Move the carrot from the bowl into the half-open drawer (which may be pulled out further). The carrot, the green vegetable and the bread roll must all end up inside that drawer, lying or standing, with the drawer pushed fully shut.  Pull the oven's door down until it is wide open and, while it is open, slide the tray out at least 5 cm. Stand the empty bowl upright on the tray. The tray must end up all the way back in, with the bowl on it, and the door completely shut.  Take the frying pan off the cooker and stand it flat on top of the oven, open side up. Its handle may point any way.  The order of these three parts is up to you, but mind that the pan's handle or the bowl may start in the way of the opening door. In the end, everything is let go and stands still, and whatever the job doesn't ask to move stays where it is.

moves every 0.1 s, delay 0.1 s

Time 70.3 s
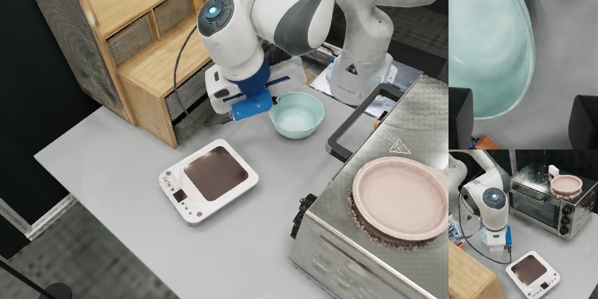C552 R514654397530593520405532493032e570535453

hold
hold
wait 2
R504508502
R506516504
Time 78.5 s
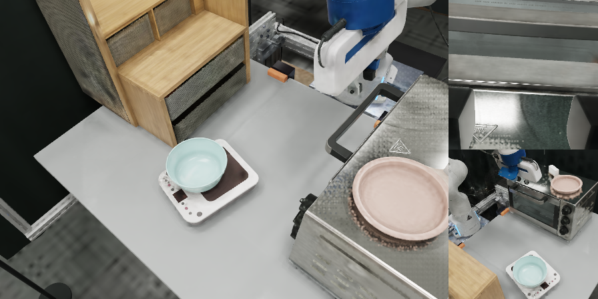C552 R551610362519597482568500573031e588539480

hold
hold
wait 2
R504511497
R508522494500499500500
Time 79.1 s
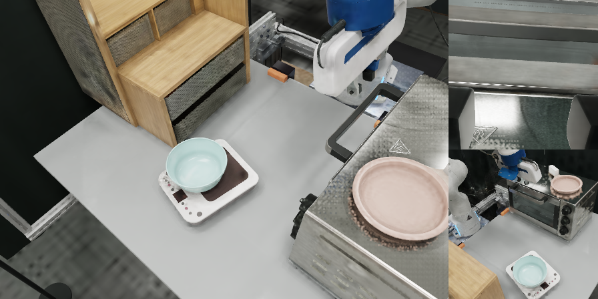C552 R551610362519597482568500573031e587539480

R512534490
R512538488
R508534491e501494478
R505529494e502495480
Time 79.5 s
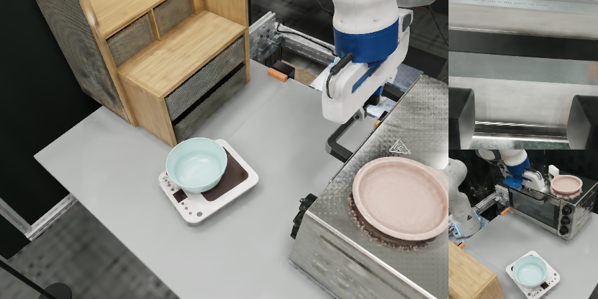C552 R555624359519597483567500574031e586537475

R495515504500500499500
R488507511499500498500
R480503518498500498500
R478506521498500498500
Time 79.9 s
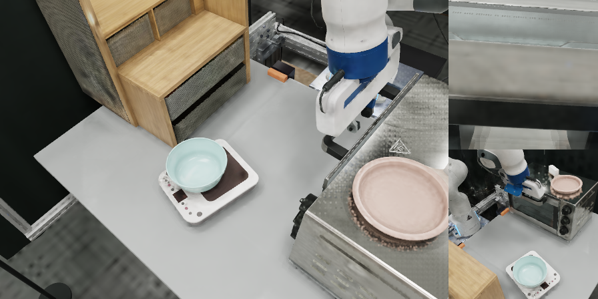C552 R552630361520596482568500574031e586536472

R478510522498499498500
R477512521498499498500
R477515522497500497500
R476517522497500496500
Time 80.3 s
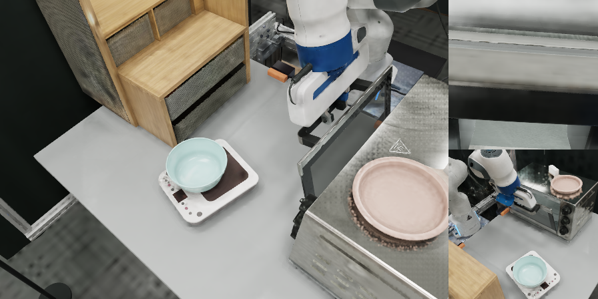C552 R543634370524595479567500574031e585537475

R476521522495500494500
R476524521494500494500
R477529519495500495500e488495482
R480531517496500496500e486495476
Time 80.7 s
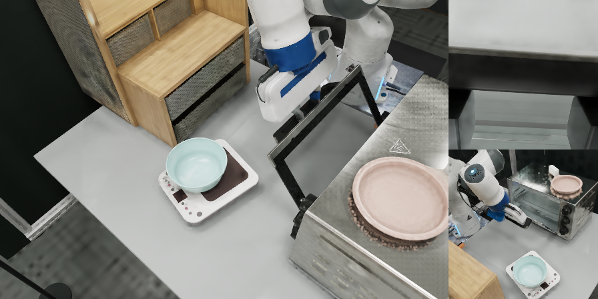C552 R533643379531591472567500574031e582536473

R482533514497500496500
R484535512497500496500
R487532509497499497500
R488530506497499497500
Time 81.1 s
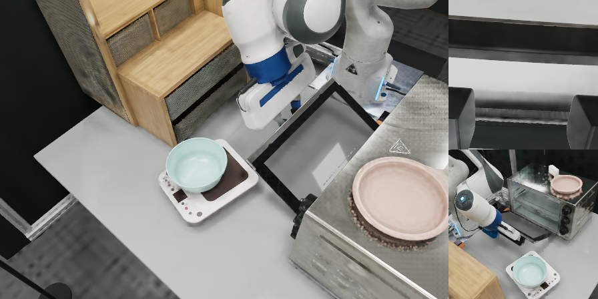C552 R526657386536588469567499574031e575535462

R490524505
R491521504
R491507506
R488497508
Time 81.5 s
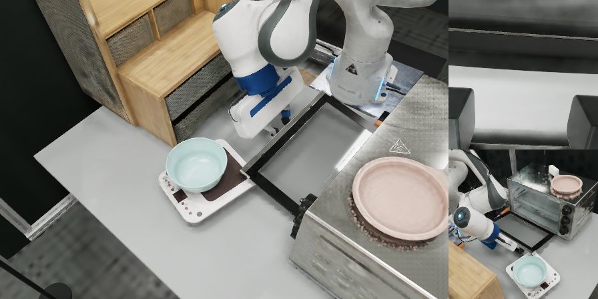C552 R522667389537587467567499574031e569535452

R492473505
R500456500499500499500
R516448483496500496500
R527456474494500492500
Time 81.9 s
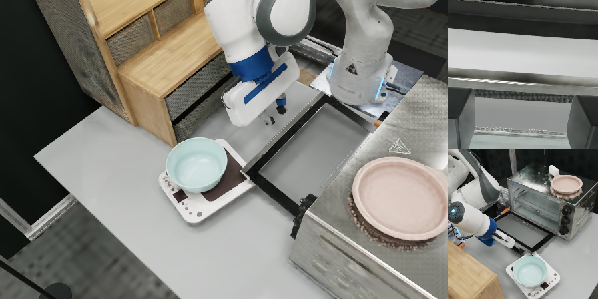C552 R521655389538585465567501574031e572535461

R526473473495500493500
R519479476496500495500
R509489490498501497500
R503495497
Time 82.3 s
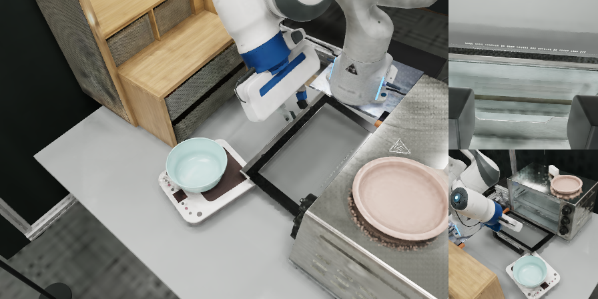C552 R530643380545579459567500574031e577536470

hold
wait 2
R510502490
R519503481499500499500
R533506468498500499500
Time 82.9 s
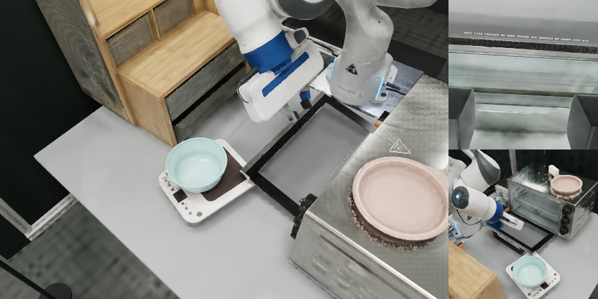C552 R532643378546578459567499574031e576536470

R537508463498500498500
R540508460498500498500
R539508460
R536507463498500499500
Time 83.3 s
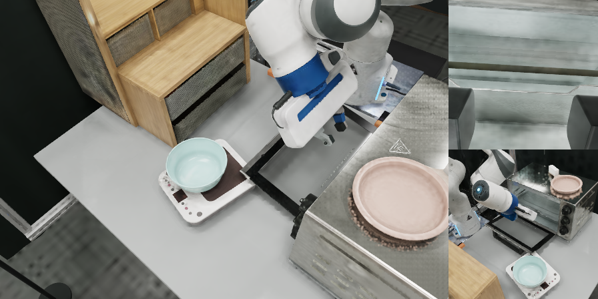C552 R548646363549576457567499574031e574535464

R534508465498500498500
R523510474
R515513482
R510512489
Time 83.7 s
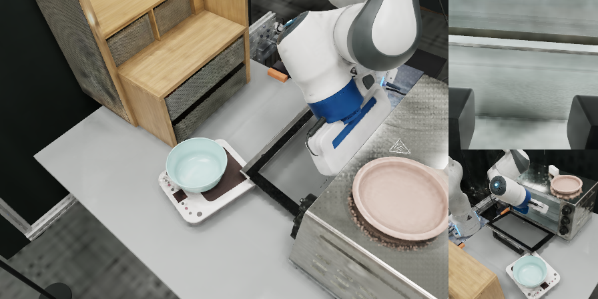C552 R561649351550575456567499574031e574534452

R510510490
R502506497
R493502504
R484499513500500501500
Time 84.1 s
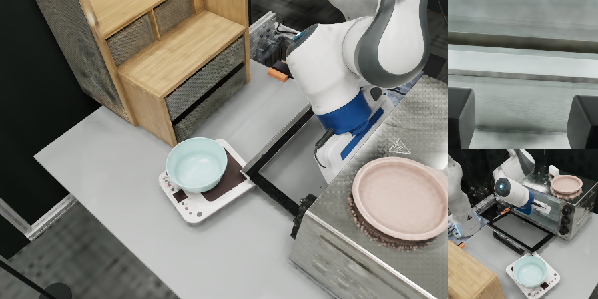C552 R563653349550575456567499574031e574534447

R481499518502500502500
R477499523504500504500
R474500525505500506500
R472500527505500506500
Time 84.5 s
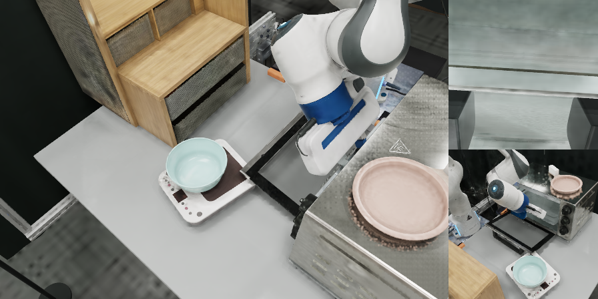C552 R554653356546578458567500574031e573534452

R473500527505499506500
R477500523505499504500
R481500519504500503500e506500506
R488500512
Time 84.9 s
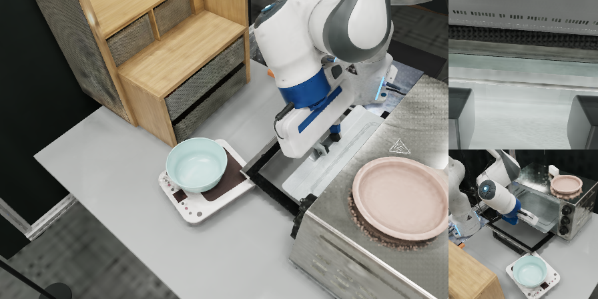C552 R544653366540584463567500574031e574534458

R492500508
R498500503
R499500502
hold
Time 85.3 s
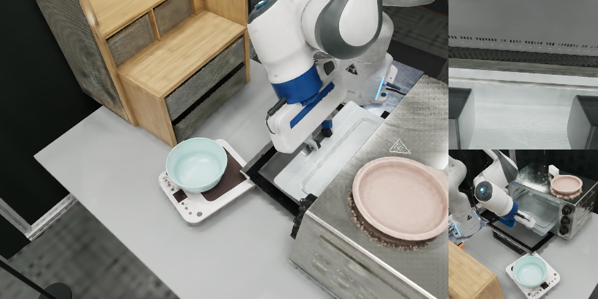C552 R541653368539585464568500574031e575534459

hold
hold
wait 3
R501490499
R501481499
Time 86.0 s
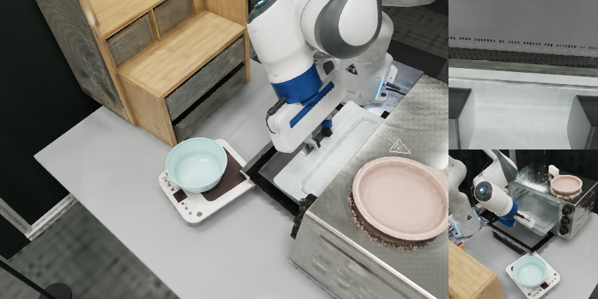C552 R541653368539585464567500574031e575534459

R482479502500500505500
R463485507501500510500
R445495510502501514500
R441498510501501515500
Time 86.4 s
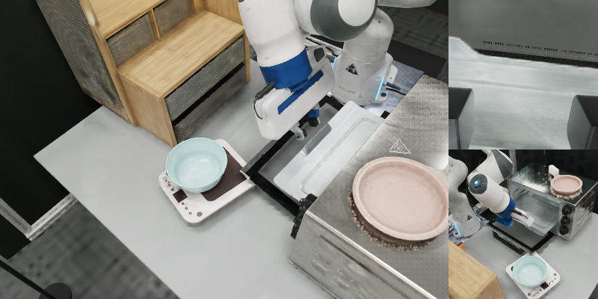C552 R533646370533587464567505574031e577535464

R437501510501501516500
R437501511501501516500
R437499510501501516500
R438500510501501515500
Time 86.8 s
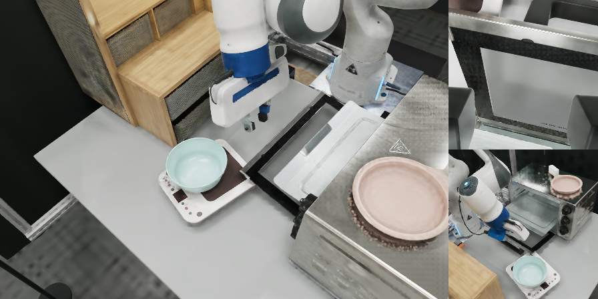C552 R505645375509593464565522573031e574534458

R451501507501500512500
R465501504501500509500
R485500500500500504500
R495500499
